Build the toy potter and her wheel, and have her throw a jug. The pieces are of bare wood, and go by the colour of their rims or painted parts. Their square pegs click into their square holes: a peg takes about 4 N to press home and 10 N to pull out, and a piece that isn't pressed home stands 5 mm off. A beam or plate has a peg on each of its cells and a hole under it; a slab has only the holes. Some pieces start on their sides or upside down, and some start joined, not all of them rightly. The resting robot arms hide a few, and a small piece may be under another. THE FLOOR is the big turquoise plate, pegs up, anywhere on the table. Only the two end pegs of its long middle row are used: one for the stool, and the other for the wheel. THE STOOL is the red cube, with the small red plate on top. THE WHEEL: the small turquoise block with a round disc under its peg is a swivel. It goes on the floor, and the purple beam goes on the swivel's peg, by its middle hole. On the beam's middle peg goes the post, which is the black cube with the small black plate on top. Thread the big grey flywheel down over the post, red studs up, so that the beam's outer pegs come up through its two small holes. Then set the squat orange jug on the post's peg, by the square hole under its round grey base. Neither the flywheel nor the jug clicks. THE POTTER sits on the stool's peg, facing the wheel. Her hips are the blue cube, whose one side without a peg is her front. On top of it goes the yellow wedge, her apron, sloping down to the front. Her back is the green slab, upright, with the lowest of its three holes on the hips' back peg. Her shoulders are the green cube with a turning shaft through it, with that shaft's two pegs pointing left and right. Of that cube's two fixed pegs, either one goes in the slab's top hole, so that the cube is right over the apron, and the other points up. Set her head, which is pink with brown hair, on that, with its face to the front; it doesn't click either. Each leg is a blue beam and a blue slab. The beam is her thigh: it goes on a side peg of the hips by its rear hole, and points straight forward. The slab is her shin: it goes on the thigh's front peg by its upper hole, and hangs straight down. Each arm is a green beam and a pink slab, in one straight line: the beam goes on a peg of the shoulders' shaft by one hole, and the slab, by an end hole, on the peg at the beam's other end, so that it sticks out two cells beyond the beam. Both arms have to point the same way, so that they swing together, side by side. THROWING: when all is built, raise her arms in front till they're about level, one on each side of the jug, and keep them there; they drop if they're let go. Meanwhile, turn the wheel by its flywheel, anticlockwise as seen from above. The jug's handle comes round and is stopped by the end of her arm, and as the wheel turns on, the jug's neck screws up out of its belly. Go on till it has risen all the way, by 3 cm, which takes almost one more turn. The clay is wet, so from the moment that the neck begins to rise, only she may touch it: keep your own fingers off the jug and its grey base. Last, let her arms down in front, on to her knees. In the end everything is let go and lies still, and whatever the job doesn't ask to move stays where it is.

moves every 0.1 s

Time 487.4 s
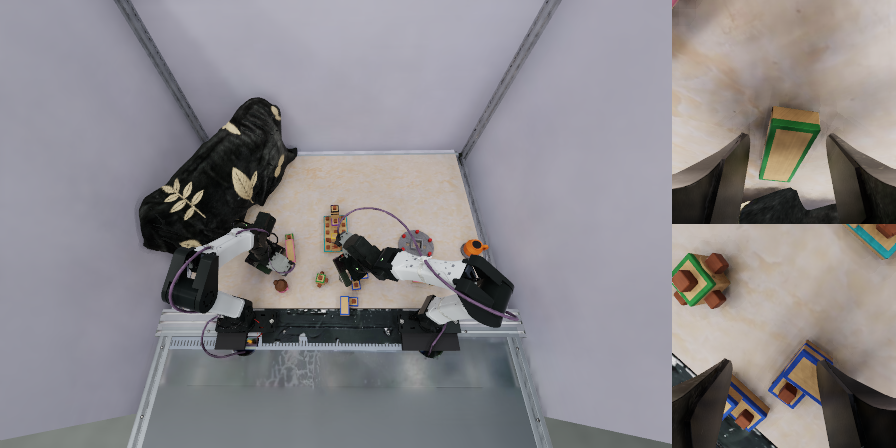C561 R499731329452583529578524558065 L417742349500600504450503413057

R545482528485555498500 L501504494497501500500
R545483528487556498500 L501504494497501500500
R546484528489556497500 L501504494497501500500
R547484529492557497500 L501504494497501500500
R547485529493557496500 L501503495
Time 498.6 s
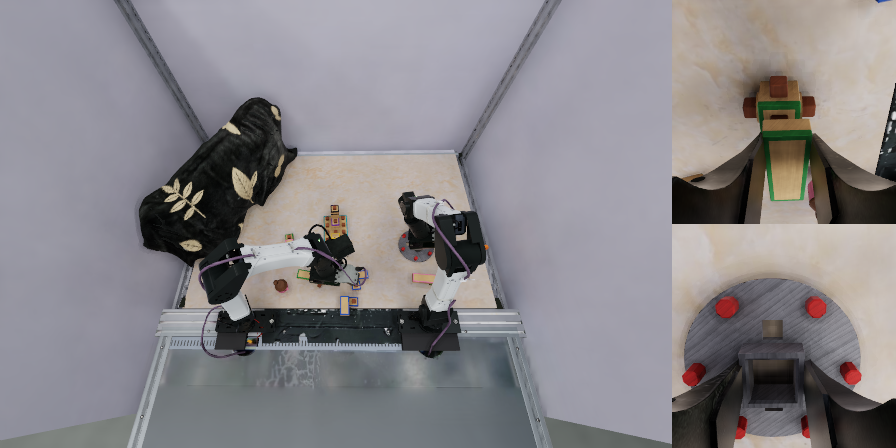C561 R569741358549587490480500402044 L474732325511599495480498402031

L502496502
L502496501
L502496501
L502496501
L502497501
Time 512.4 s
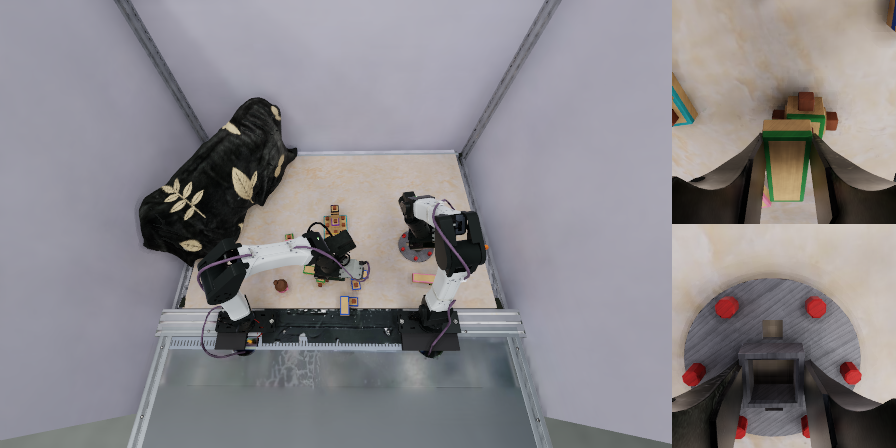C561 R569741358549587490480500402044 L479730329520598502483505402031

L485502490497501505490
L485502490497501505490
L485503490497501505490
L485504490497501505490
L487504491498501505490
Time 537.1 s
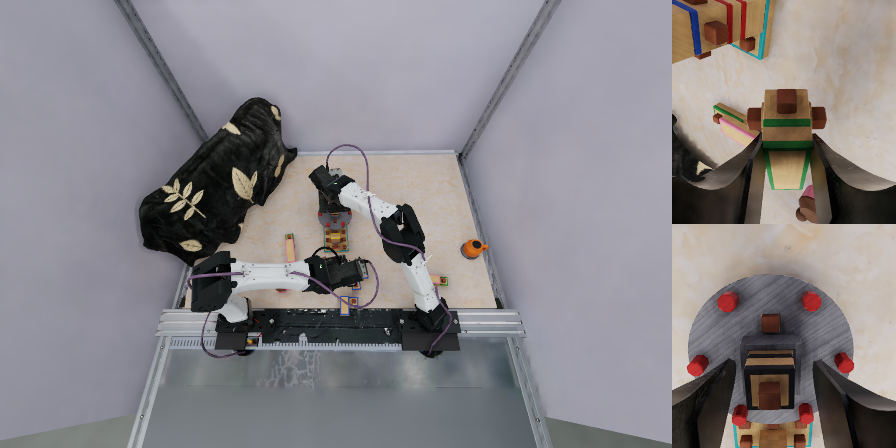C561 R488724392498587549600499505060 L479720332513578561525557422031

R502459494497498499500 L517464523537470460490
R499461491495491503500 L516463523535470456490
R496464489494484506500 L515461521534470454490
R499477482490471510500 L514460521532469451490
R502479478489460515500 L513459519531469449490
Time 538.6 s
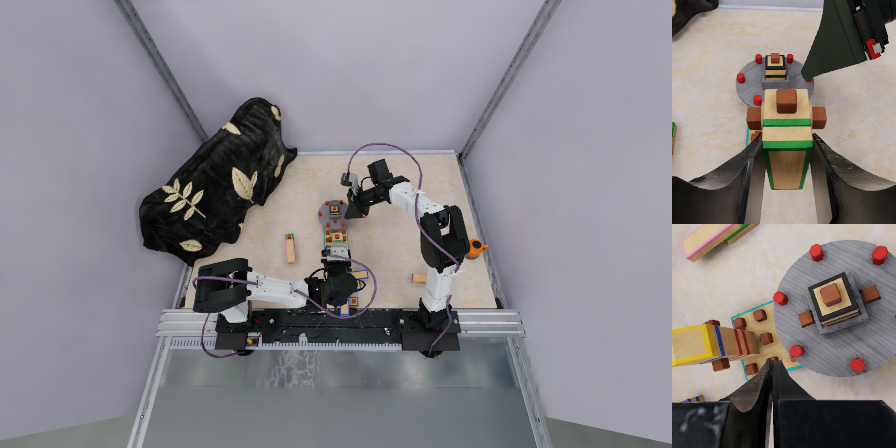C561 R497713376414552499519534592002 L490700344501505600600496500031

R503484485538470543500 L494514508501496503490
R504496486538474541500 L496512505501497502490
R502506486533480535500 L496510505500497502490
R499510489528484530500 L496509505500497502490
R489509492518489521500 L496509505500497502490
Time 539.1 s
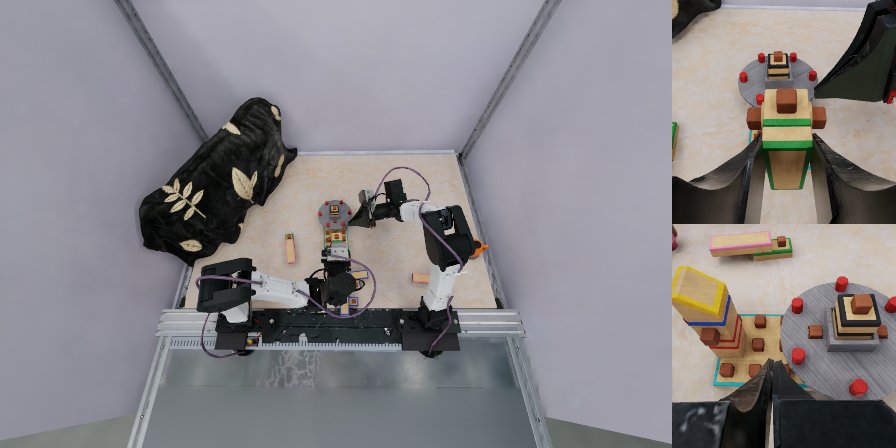C561 R500720372402519491491502600002 L490702344500504600600498500031

R484506492510493514500 L496508505500497501490
R480499490503495508500 L497507505
R478494486499495505500 L497507505
R483496486496495503500 L497507505
R491501486494496502500 L497507505
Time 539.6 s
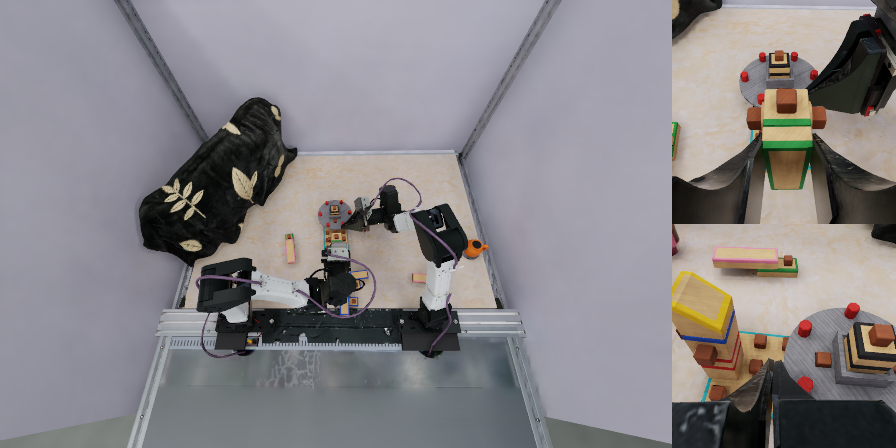C561 R493722370401512488487494599002 L489702344500504600600499500031

R497504489493498501500 L497506504
R500504490494498500500 L497506504
R500502491495498500500 L497506505
R499501492495498500500 L497506505
R499501492495498500500 L497506505
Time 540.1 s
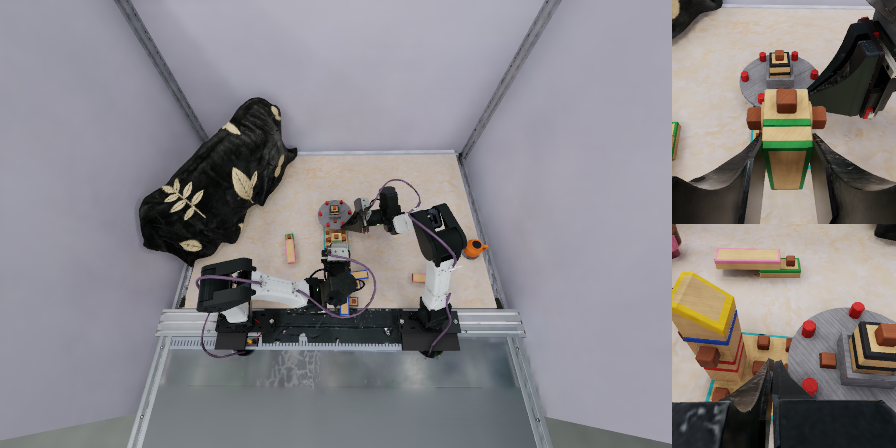C561 R493722369401512488488496599002 L489702344500504600600499500031

R499501492496498500500 L497506505
R499501492496498500500 L498506505
R499501492496498500500 L497506505
R500502492496498500500 L497506505
R500502492496498500500 L497506505
R500502492496498500500 L497506505
R500502492496498500500 L497506505
R499502492496498500500 L498506504
R500501492496498500500 L499505502
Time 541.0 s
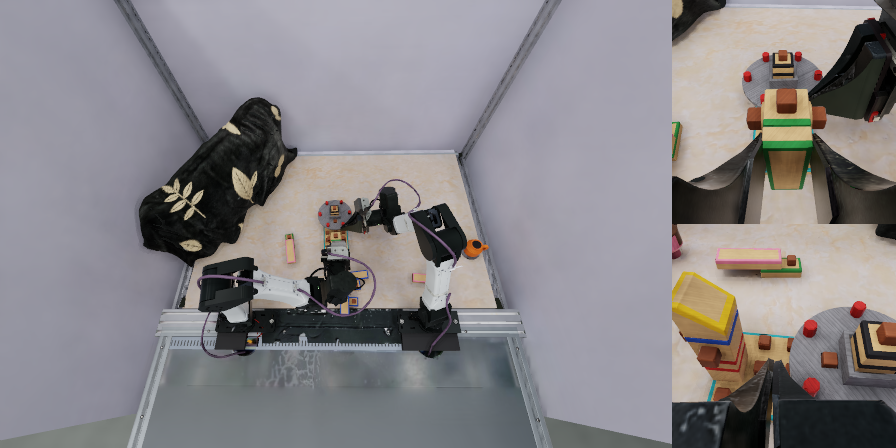C561 R493723369401512488487497599002 L489703346498504600600499502031

R499501493497498500500 L500503500
R500500494497498500500
R500500494497498500500
R500500494497498500500
R500500495497498500500
R500500495497498501500
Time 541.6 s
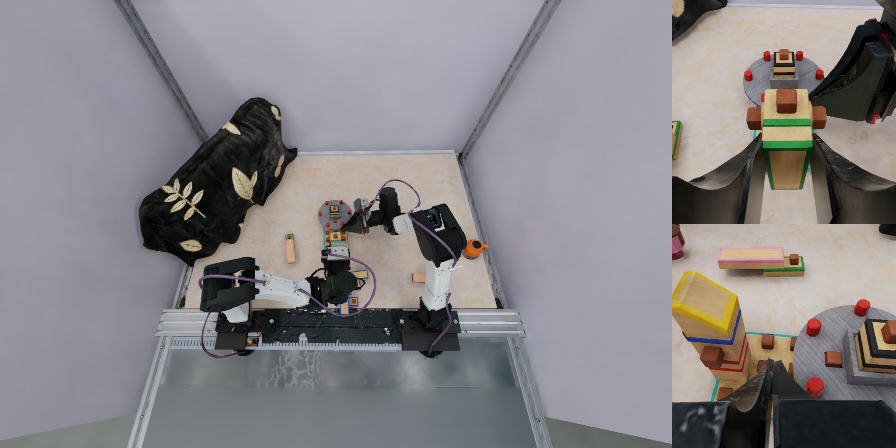C561 R493723368401512488487498599002 L489703346498504600600499502031

R499499495
R499499496
R499499496
R500500496
R500500496
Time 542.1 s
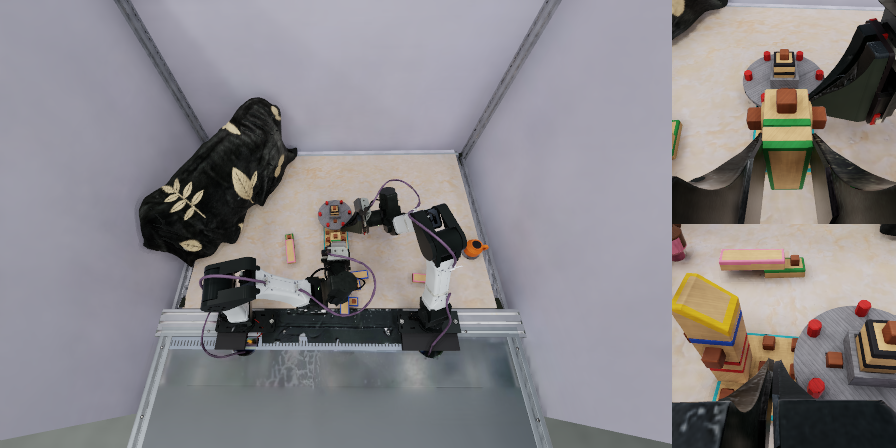C561 R493723368401512487487499599002 L489704346497504600600498503031

R500500496
R500500495 L500501501
R500500494 L500502502
R500499494 L499505505
R500498494500498502500 L499507507
R500497495 L498507507
R500497496 L499508506499501503490
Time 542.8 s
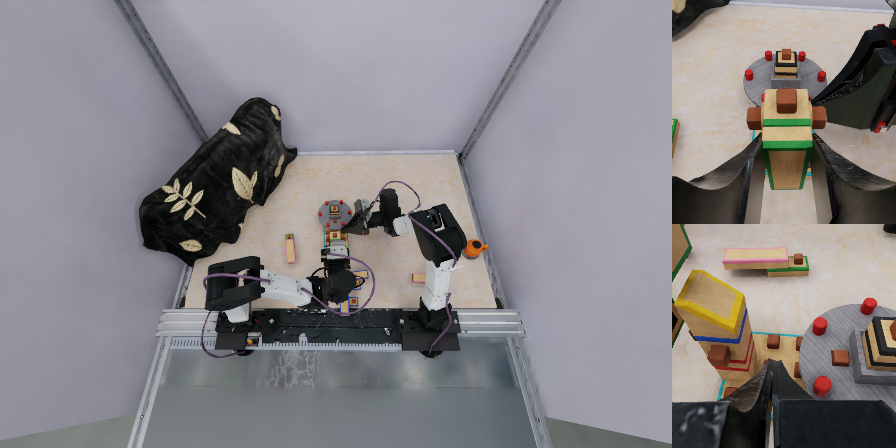C561 R493723367401511487487500599002 L488705347495504600600497505031

R500497497 L500507506499502503490
R500497497 L501508506499503503490
R500497497 L501508506499503503490
R500498497 L501507505499503503490
R500498497 L502504503499503503490
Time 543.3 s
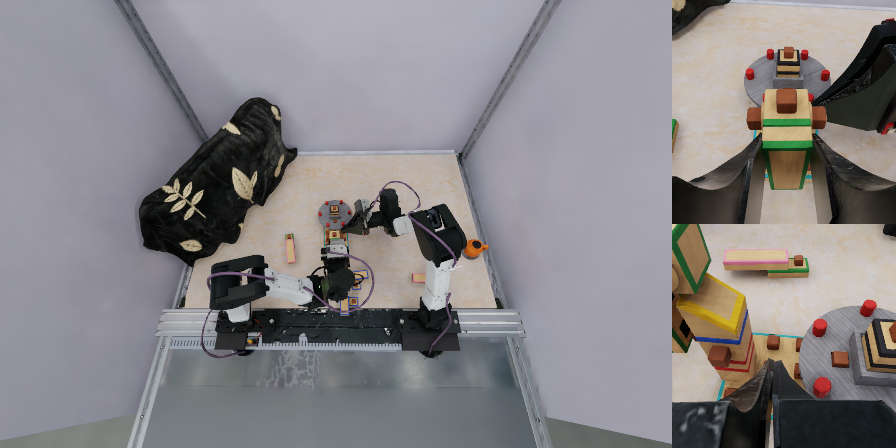C561 R493723367401511487487499599002 L488707349495504600600497505031

R500498497 L502503502499503502490
R500498497 L502503501499503503490
R500498497 L501503501499503503490
R500498497 L501503501499502503490
R500498498 L501503501499502503490
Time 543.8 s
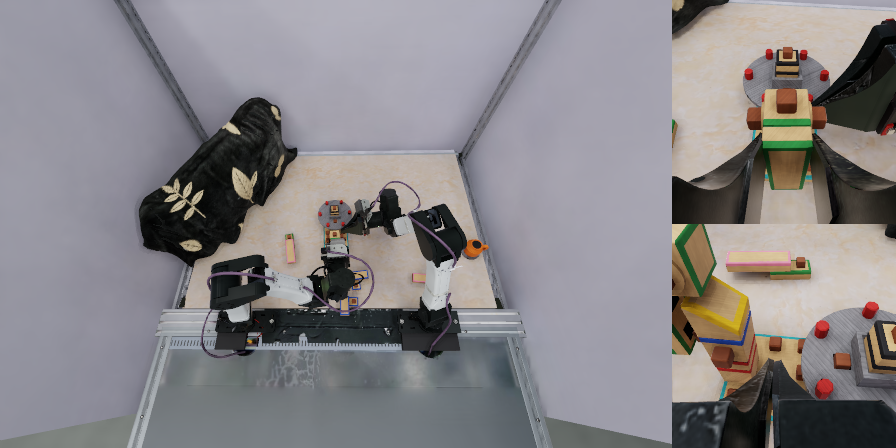C561 R493723367402510486486499599002 L488707349495504600600497505031

L501503501499502503490
L501503501499502503490
L501503501499502503490
L501503501499502503490
L501503501499502503490
L501503501499502502490
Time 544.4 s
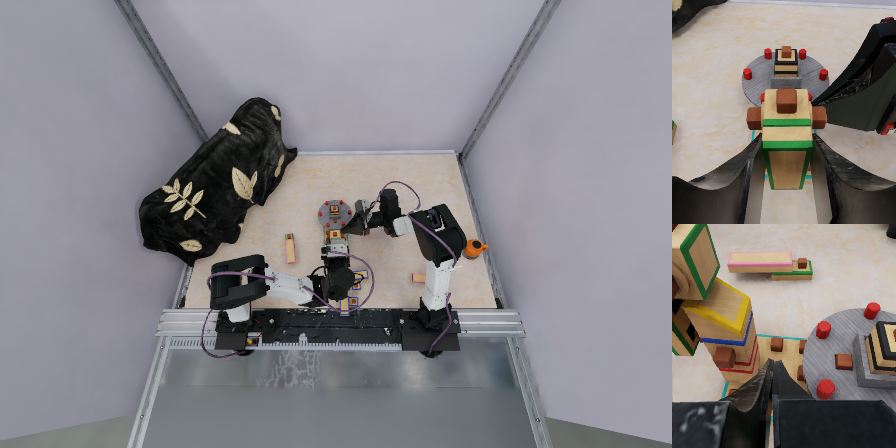C561 R493723366402510486485499599002 L488707349496504600600498504031

hold
hold
hold
hold
hold
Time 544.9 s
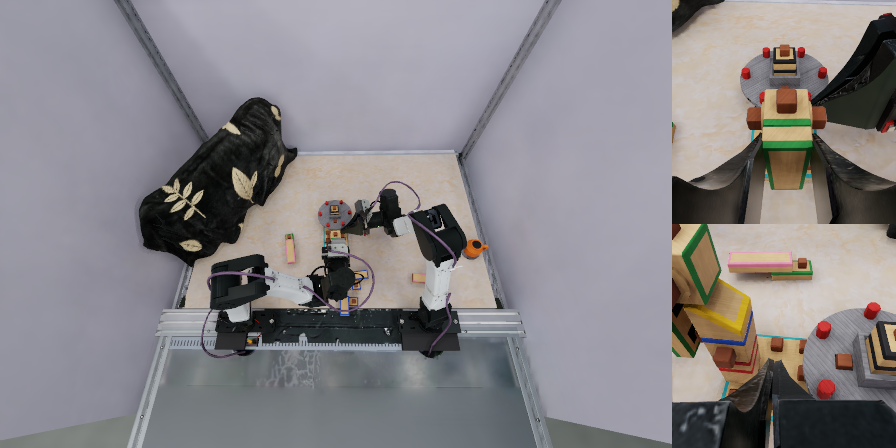C561 R493723366402510486485499599002 L489708349497505600600499503031

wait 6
R499500500 L499499500
R498500499
R495500498500499500500 L498499500500499500490
R493500497 L498498500
R492500496499498500500 L498498501
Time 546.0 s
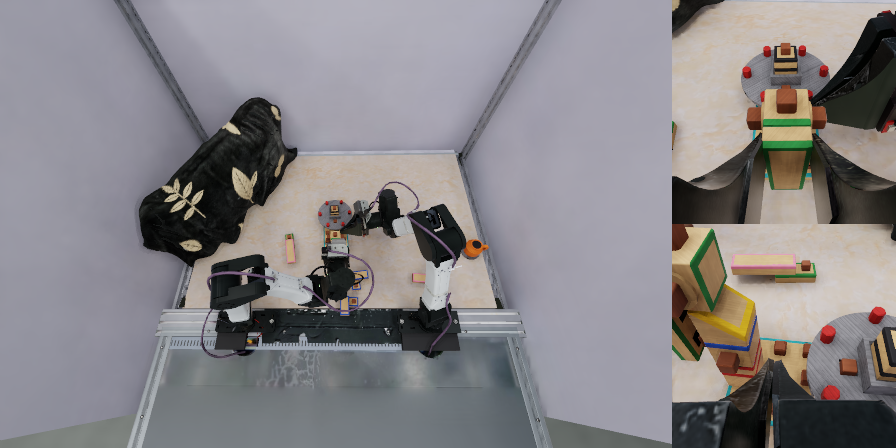C561 R492723365402510484484499599002 L488708349497505600600500503031

R491501497 L498498502
R492502497 L498498503
R491503497499499500500 L498498504
R492504498 L498498505
R492506498499500500500 L498498506
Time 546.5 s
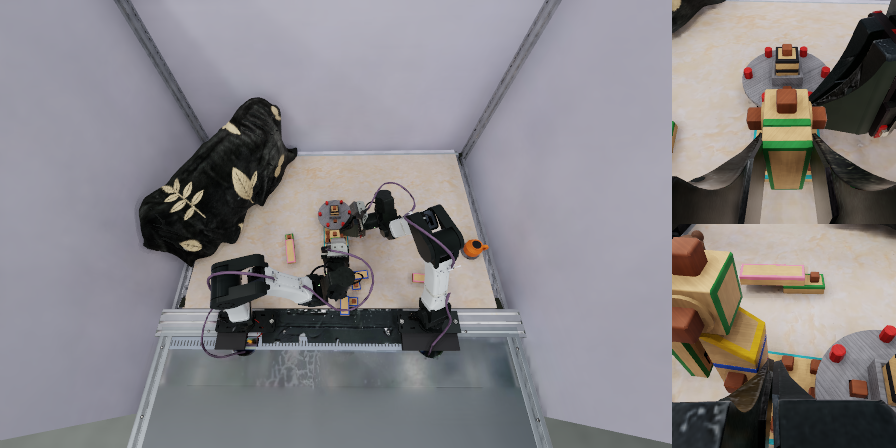C561 R489721363402509481481499598002 L488708350497505600600499503031

R493507499 L499498505
R495508500 L500498504
R497509499497500499500 L499498505
R497510497496499498500 L499498506
R497511493495498498500 L498497507
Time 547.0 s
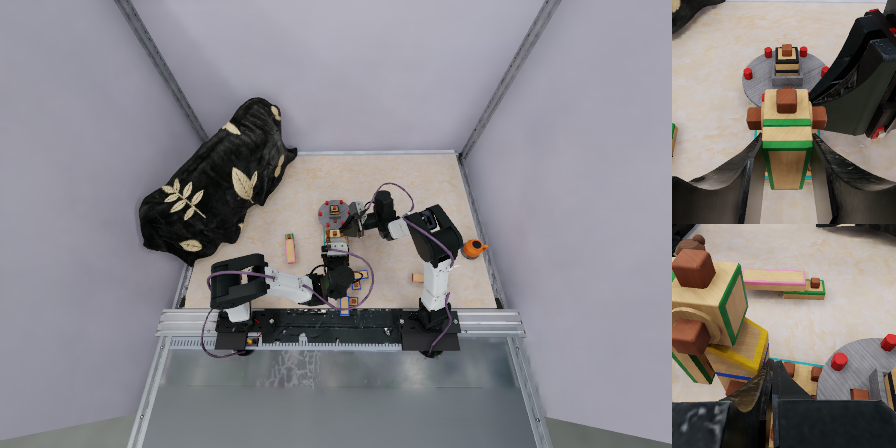C561 R488720363402507481480498598001 L488708351497505600600500503031

R497511489493496498500 L497497509500498499490
R497511488493496498500 L497496509
R497511485492495498500 L496496510501497498490
R497511482491494498500 L496495511501497497490
R497512479490493499500 L496495512501497497490
R497512479490492499505 L496495512501497497490
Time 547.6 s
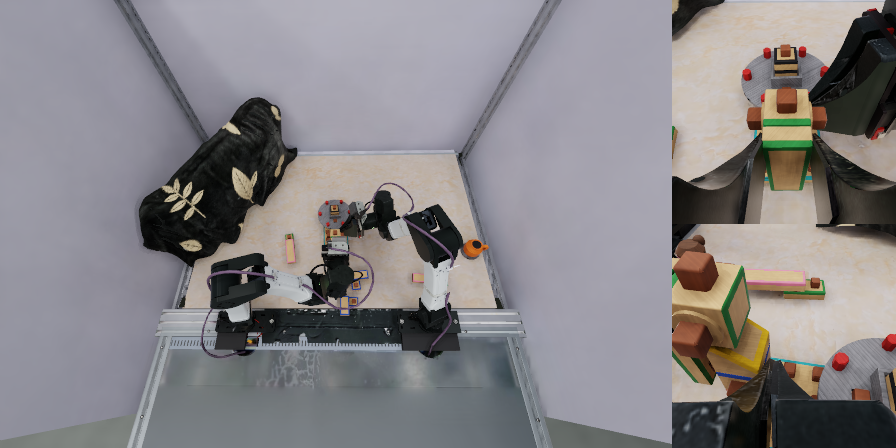C561 R487721362402507480480498598001 L488708352498505600600501502031

R497512477489492499505 L495495512501496496490
R498511478490492498505 L497496508501497497490
R499511478490492498505 L497496507501497497490
R499511479490492498505 L497495507501497497490
R499510479490492499505 L497495507501497497490
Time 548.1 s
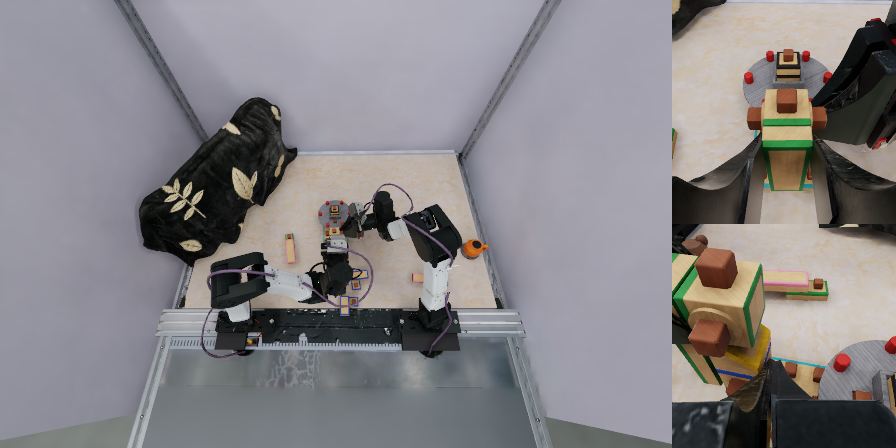C561 R487721362402507480479498598001 L488708353497506600600500503031

R499510479490492499505 L497496507501497497490
R499510479489492498505 L497495507501497497490
R499510479489492498505 L497496507501497497490
R499510479489492498505 L497496507501497497490
R499510479490492499505 L497495507501497497490
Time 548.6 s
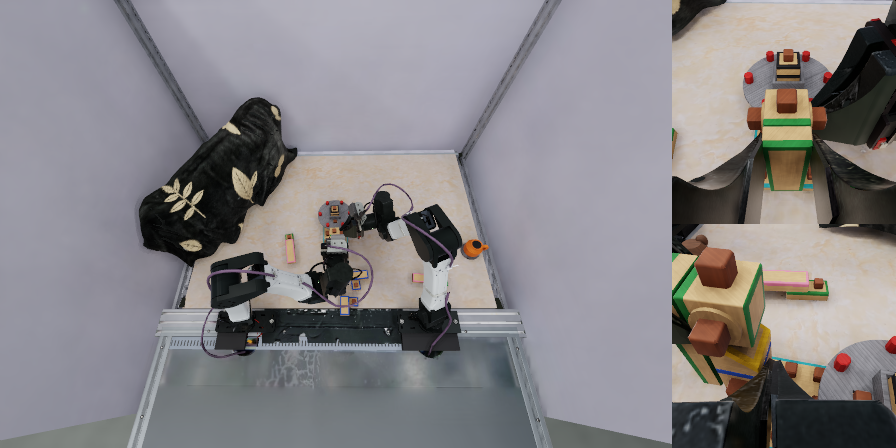C561 R487721362402507480479498598001 L488708353497506600600500503031

R499510479490492499505 L497495507501497497490
R499510479490492499505 L497495507501497497490
R499510478489492498505 L497496507501497497490
R499510479489492498505 L497496507501497497490
R499509481490493499505 L498496506501497498490
R499507484492494499505 L498497504501498498490
R499505489495496499505 L498497502
R500503495498498500505 L499498500500499499490
R500502497499499500505 L499499499500500500517
R500500499500499500505 L499499498500500500517
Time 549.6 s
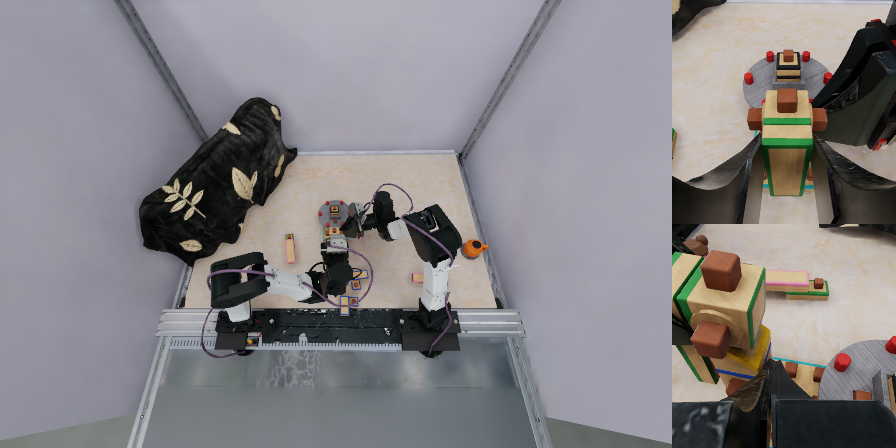C561 R487721362402507480479498598001 L487708353497506600600500503039

R500500499500499500505 L499499498500500500514
R500501499499499500505 L500499497
R500501499499499500505 L501499492
R500501499499499500505 L501499488
R500501499499499500505 L501499481501501499500
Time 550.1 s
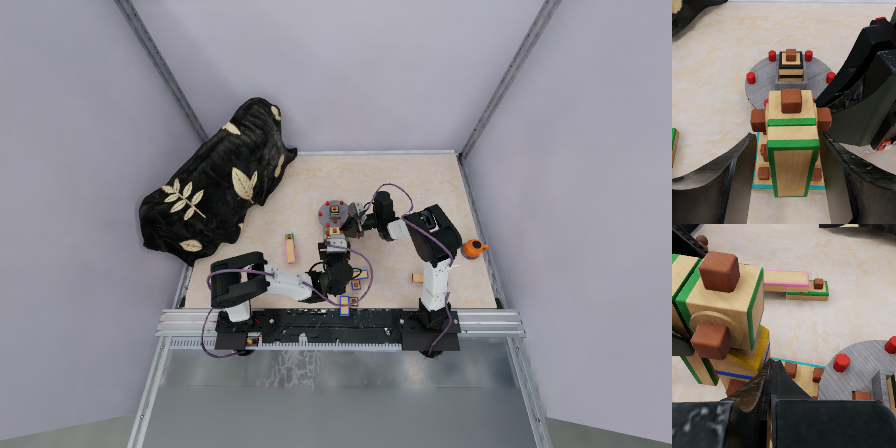C561 R487721362402507480479498598001 L487708353496506600600501504047

R500501499499499500505 L500498476502501499500
R500501499499499500505 L502497474502503497500
R500501499499499500505 L503495476503503494500
R500501499499499500505 L505499483502505492500
R500501499499499500505 L507504487501508491500
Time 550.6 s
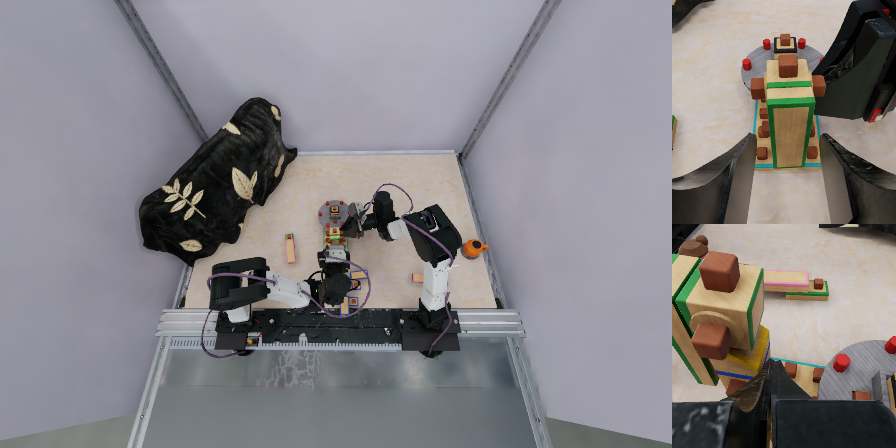C561 R487721362402507480479498598001 L487710346501504600600499499047

R500501499500499500505 L507515489500511493500
R500501499500499500505 L508522489499514495500
R500501499499500500505 L510522489499514497500
R500501499499500500505 L510518490499512498500
R500501499500500500505 L510512491500510498500
